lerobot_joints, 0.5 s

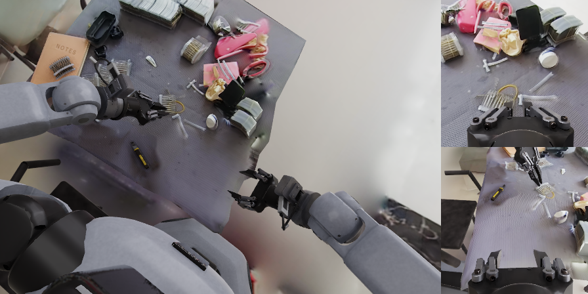R joints 35 40 -93 121 61 -16 -24, 298 33 100, -6 71 -71, 100 8 0, 57. L joints 144 -15 -81 -126 -66 31 0, 354 321 48, 50 -27 -82, -48 -88 0, 16. Camera 148 -28 970, 22 16 -96, 59 -80 0
{"right_j1.pos": 34.8, "right_j2.pos": 40.5, "right_j3.pos": -93.2, "right_j4.pos": 120.5, "right_j5.pos": 61.2, "right_j6.pos": -15.7, "right_j7.pos": -23.8, "right_grip.pos": 63, "left_j1.pos": 144.3, "left_j2.pos": -14.7, "left_j3.pos": -81.3, "left_j4.pos": -125.7, "left_j5.pos": -65.9, "left_j6.pos": 30.6, "left_j7.pos": 0.0, "left_grip.pos": 18}

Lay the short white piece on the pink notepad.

{"right_j1.pos": 34.8, "right_j2.pos": 40.5, "right_j3.pos": -93.2, "right_j4.pos": 120.5, "right_j5.pos": 61.2, "right_j6.pos": -15.7, "right_j7.pos": -23.8, "right_grip.pos": 64, "left_j1.pos": 144.7, "left_j2.pos": -16.5, "left_j3.pos": -79.7, "left_j4.pos": -127.4, "left_j5.pos": -66.2, "left_j6.pos": 28.7, "left_j7.pos": -2.8, "left_grip.pos": 18}
